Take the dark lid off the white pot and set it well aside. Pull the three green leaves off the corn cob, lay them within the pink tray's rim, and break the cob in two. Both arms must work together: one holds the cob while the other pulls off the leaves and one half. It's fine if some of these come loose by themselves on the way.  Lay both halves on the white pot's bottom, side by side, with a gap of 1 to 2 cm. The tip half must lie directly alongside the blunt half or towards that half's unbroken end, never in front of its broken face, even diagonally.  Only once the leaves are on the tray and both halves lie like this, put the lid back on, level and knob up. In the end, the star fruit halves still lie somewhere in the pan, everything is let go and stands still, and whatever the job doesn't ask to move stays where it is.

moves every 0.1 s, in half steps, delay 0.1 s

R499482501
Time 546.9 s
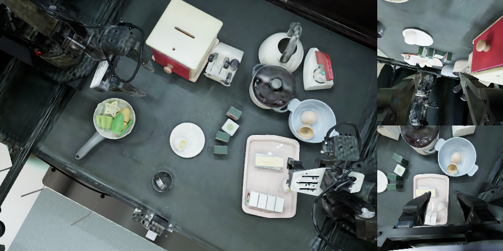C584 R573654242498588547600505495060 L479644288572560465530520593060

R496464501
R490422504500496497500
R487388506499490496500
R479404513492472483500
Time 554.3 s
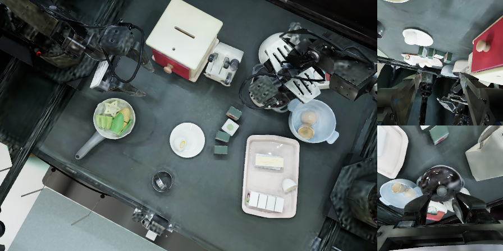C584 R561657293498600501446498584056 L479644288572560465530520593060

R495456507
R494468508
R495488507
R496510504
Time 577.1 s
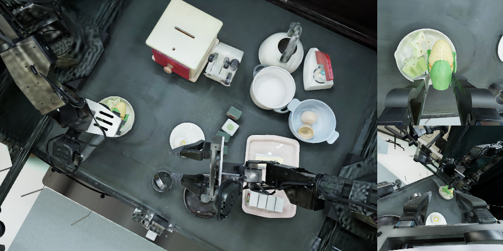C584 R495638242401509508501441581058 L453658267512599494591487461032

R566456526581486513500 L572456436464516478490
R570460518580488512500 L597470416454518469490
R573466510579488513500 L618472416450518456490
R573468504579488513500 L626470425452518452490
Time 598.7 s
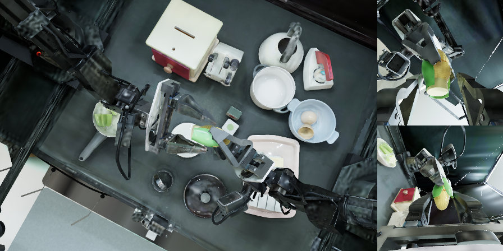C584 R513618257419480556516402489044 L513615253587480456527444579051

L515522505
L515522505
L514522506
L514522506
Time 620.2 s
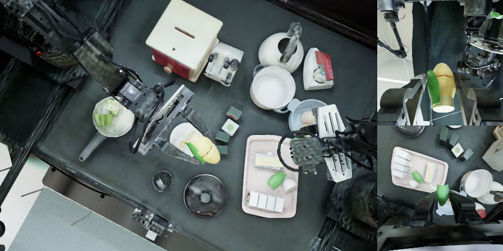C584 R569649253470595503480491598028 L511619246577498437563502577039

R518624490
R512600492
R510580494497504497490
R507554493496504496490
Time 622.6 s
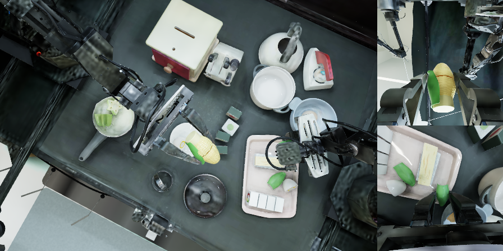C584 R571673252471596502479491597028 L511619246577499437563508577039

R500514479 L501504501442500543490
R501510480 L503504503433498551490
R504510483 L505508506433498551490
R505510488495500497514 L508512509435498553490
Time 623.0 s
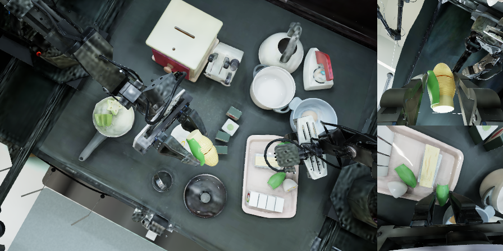C584 R571673251471596502479491597028 L511618245577497437556551566039

R505508488496500498512 L508512509435498553490
R505500488495500497510 L508512509435498553490
R506490489 L507512507435500553490
R506460492 L504512507452500540490
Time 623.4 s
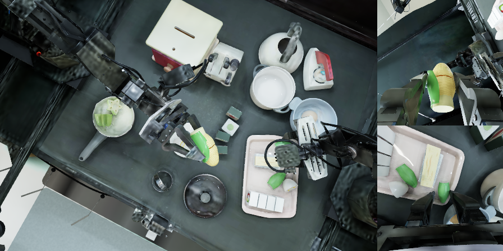C584 R571673250471596501479492597039 L511619245578497438530590533039

R503434497 L504512507470500527490
R490400504 L503512506487500512490
R478378509 L503512506497498505490
R467370511500488497500 L503510506
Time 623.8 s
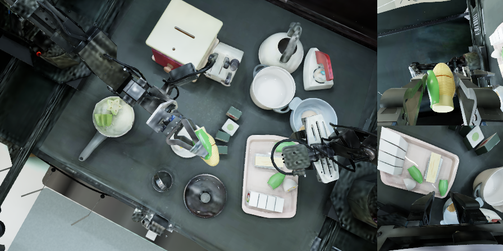C584 R570657251472596501479493598039 L512619246579497438515598514039

R458370510502476496500 L503512506
R435382515505452493500 L501512504
R415390519506434492500 L500512503
R398406518506422492500 L500512503
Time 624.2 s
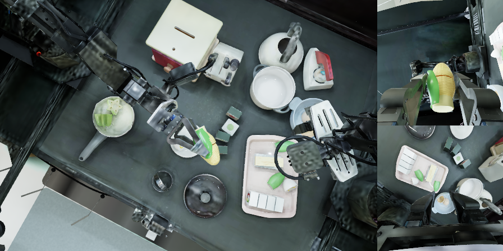C584 R563637253474597498460491591039 L512619246579497439515598514039

R390416515506416492500 L500512503
R386424508506414492506 L501512504
R387432502505414490506 L501510504
R391438492505414490506 L500510503
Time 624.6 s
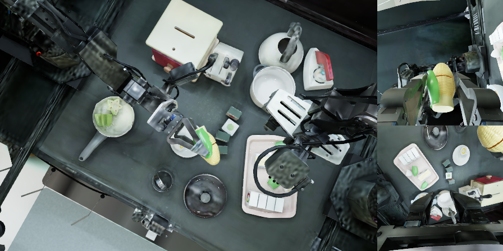C584 R544623257482598492419490558043 L512619246579497439514598514039

R395442487505416493500 L500512503
R401450479505416493500 L501508501
R407456473503416492500 L501506501
R416464463502418490500 L501504501
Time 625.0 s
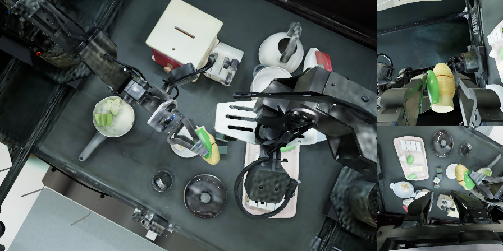C584 R526613256492599488401492508047 L512620246579498439514598514039

R423468456502418493500
R446476460500438494500
R465484470499458496500
R484488482500478497505
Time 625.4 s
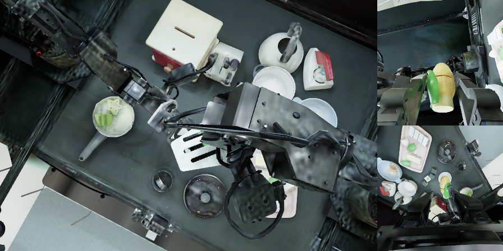C584 R513609250502599488408497461047 L512620246579498439514598515039

R494492490500492500500
R498494491
R498494491
R499494490
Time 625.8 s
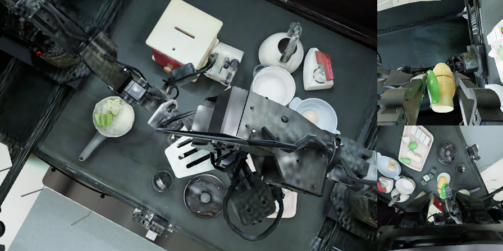C584 R513608250502599488409497459052 L512620246579498439514598515039

R499494490
R499494490
R499494490
R499494490
R499494490
R499494493
R499494493
R499494493
R499494493
R499494493
R499494493
R499496493
R499496493
R499496493
R499496493
R499506493503496497500
R499516493504496496500
R500546492509494489500
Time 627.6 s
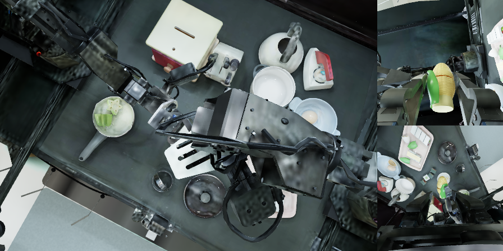C584 R513609250503599489409498458052 L512620246579498439514598515039

R502570490515492484500
R503568489512492487500
R506564489506494489500 L501486499
R509556495502498490500 L501474499495500494490
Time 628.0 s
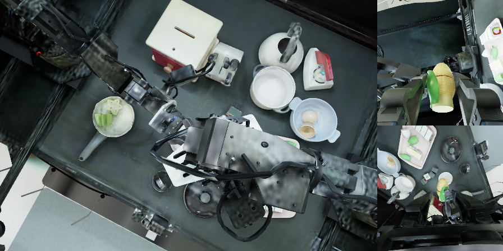C584 R512618248508600496411506454052 L512623247579501439513598517039

R507538502 L501482499
R506518500 L501492499
R506508500 L500496500
R506504500 L499496499
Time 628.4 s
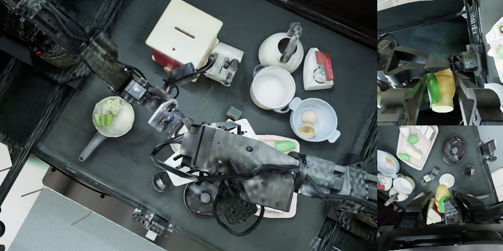C584 R512623248510599497411507454052 L512621247579498439514598516039

R507504499 L499496499
R504502499
hold
hold
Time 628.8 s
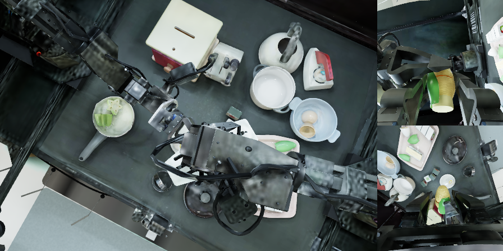C584 R513623248510599497411508454052 L512621247579498439514598516039

hold
R503500500500500500460
R503500500500500500460
R503498500500500500462 L496498496
R504498502500502500464 L496498496
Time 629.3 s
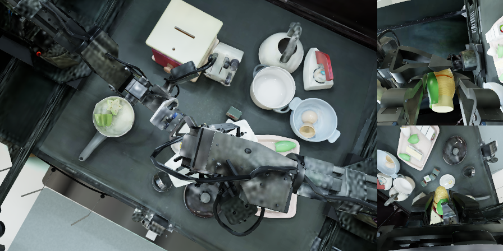C584 R513624248511599497412508453037 L513621248580499440513598515039

R503496500499502501464 L496496496
R503496500499502501464 L496496496
R503496500 L497498494
L497496494
R503496500 L496496496
R503496500 L496496496
R503496500 L496496496
R503496500 L496496496
L496496496
L497496494
R503496500 L497496494
L496496496
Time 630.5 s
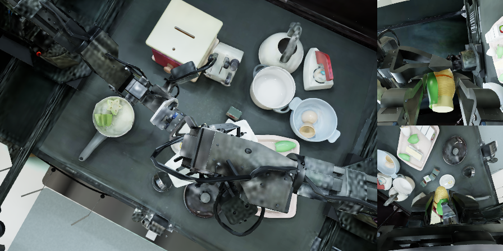C584 R513624248510599497412508453037 L513621248580499440512598515039

L496498496
L496498496
L496498496
L496498496
R501498501500502500517 L496498496
R503498503501502499517 L496498496
R501498501500500500514 L496498496
R498500504
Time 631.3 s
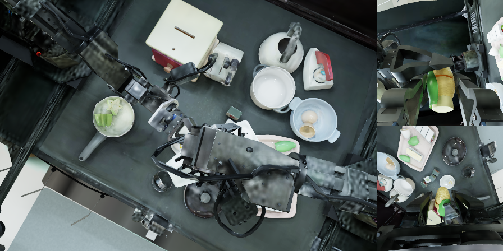C584 R513624248511599495411507455052 L512620247579498439515597516039

R498500504
R498498504
R498498504
R498498507507498496500
R498500507510498491500
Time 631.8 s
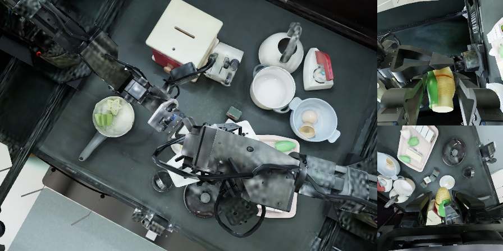C584 R513624248511599495411508455053 L512620247579498439515597516039

R497502508520496477500
R495506510527496468500 L499504499
R495506507532500464500
R494504500535502464500
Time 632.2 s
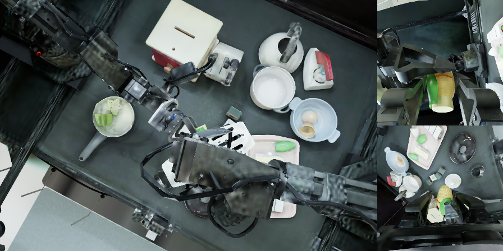C584 R514623249524597506413524456053 L512620247579498439514598516039

R495502497527502473500
R493502493519500483500
R493502493510498491500
R492504494506496495500
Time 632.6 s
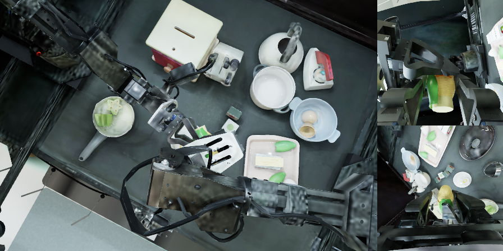C584 R515623250539590518417543464053 L512620247579498439514598516039

R490504495
R492504494
R493504495
R492504494
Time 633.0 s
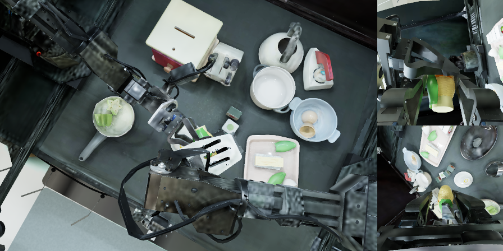C584 R515623250540590519418544464053 L512620247579498439514598516039

R492504494
R492504494
R492504494
R492504494
R493506495
R493504495 L503502503
R495504497
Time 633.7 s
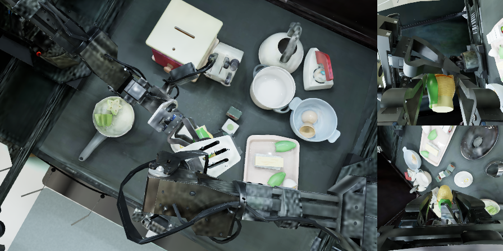C584 R514623249540589521418545464053 L512620247579498439514598516039

R497502497
hold
L501504501
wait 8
R500500500500500500460
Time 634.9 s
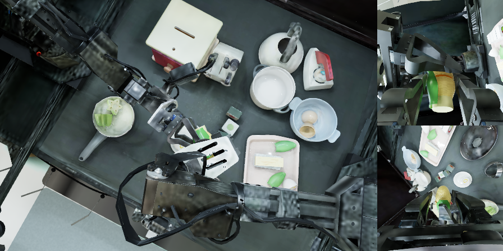C584 R514624249540589521419545463053 L512620246579498439515598516039

R500500500500500500460
R501500501500502500462
R501500501500502500470
R500500503500502500470
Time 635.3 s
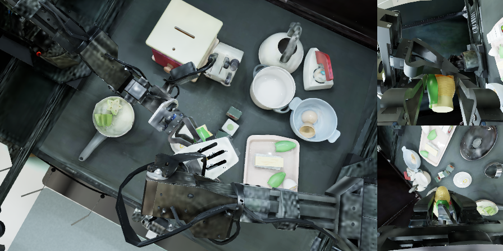C584 R514624249540589521419545463031 L512620247579498439514598516039

R500500503500502500471
hold
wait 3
R501500499
R504500496
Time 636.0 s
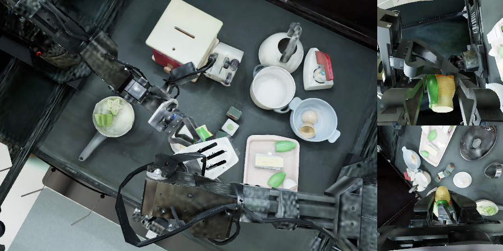C584 R513623249540589521419545463031 L512620247579498439515598516039

R511500482
R517498468
R531494451497498503490 L499496501
R544492432493496504490
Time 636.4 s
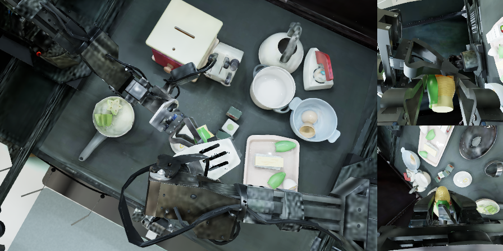C584 R514624249538590521417544466031 L513620247580498440514598516039

R570488443482492519490 L492500497
R591486464472490535490 L490502495
R597490513476506548490 L492502497
R600506540482524546490 L493500498
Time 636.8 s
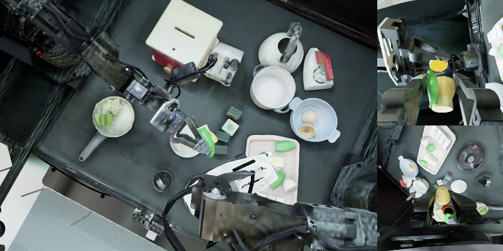C584 R528621241520597510412523459031 L513620247580498439514598515039

R584526573493552522490 L494502500
R564534599501574504490 L494502500
R561542617502588490490 L494500500
R565544624502594485490 L497498500
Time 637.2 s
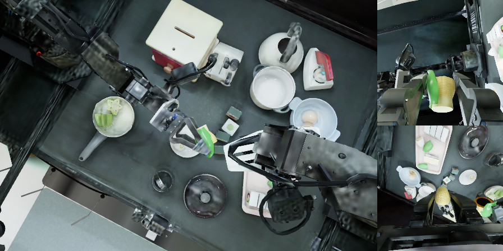C584 R540624257512599504401513497030 L513621247579498439514598516039

R574546622502594482490 L497496500
R575542620505592482490 L499496501
R581540612505590482490 L499496501
R586542605505588482490 L499496501
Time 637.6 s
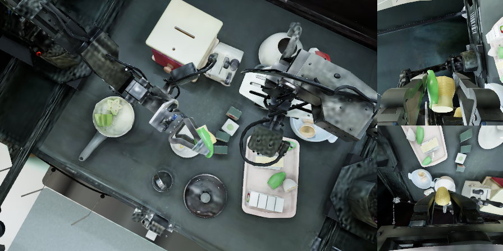C584 R552630275522598497414521547030 L513621247579499439514598516039

R575554584504570486490 L499496501
R560564564503554489490 L499496501
R536584535502530493490 L499496501
R520602514499514496490 L499496501
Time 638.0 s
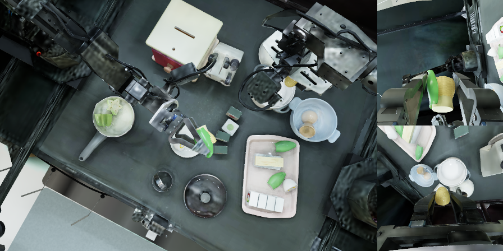C584 R564638290526596490442524578030 L512621247579499439514598516039

R511586501497506497490 L500494500
R510564496 L500494500
R510538496 L499494499
R510524496 L500496500
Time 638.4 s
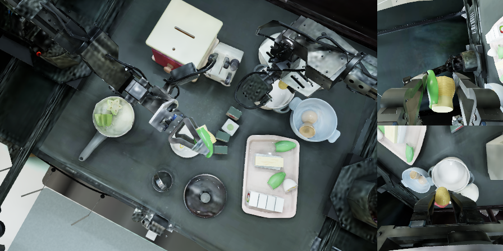C584 R564651291526596489445524580030 L512621247579499439514598516039

R510516496 L500494500
R510514496 L500494500
R510512496 L500496500
R509512498 L500496500
R510512496 L500494500
R510512496 L500496500
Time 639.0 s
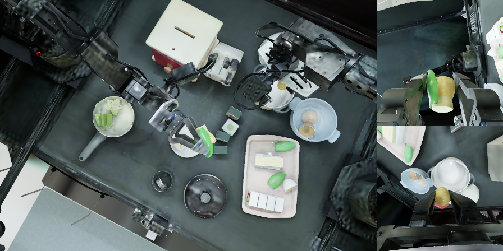C584 R564651291526596489445524580030 L512621247579499439514598516039

R509512498
R509512498
R510512496
R510510496
R509510498
R509512498
R509510498
R509520498
R510530499499502496490
R510552499502500496490
R511570501
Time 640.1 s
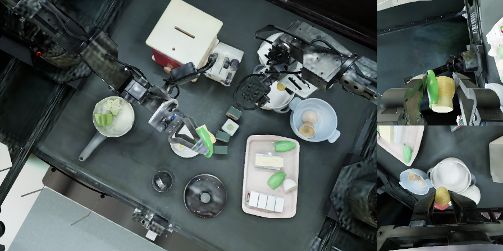C584 R565654291527596489446525580030 L512620247579498439514598516039

R511580498502500496490
R512578495
R513568494
R512558492
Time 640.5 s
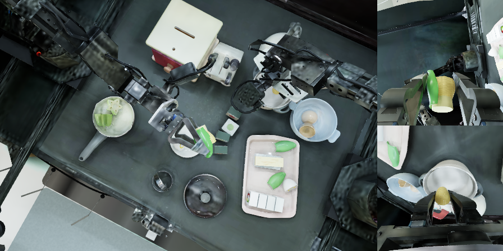C584 R566666291528595491446524581030 L512620247579498439514598516039

R512546492
R512540492
R509528495
R509520495
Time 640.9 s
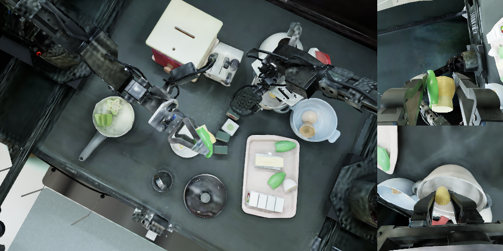C584 R566673291528595491446524580030 L512620247579498439514598516039

R509512495
R509510495
R509508495
R509508495
R507506496
R507506496
R507506496
R507506496
R507506496
R507506496
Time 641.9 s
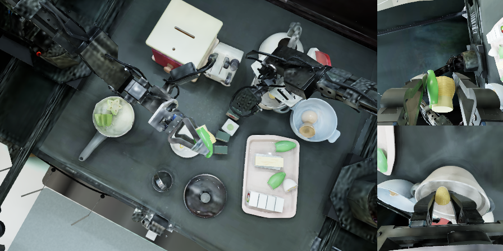C584 R567674291528595491446524580030 L512620247579498439514598516039

R506504497
R504502499
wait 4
R500496503503500500514
R497494505503498500512
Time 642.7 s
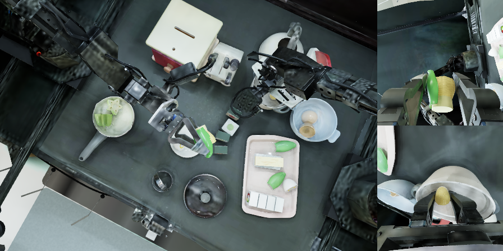C584 R567675290529595490446525581031 L512620247579498439514598516039

R495486507503498500509
R493480504
R490462504
R484444506
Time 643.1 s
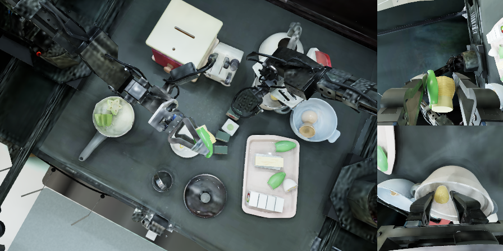C584 R568674290531595490447526580041 L512620247579498439514598516039

R481416512504500504500
R481398512504498504500
R485384508504498504500
R487378504504498504500
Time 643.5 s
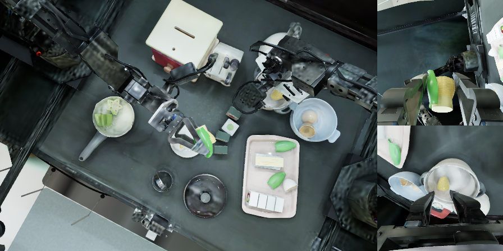C584 R567662291531595490447526581041 L512620247579498439514598516039

R490404501
R492434500501498504500
R492462500
R491474502
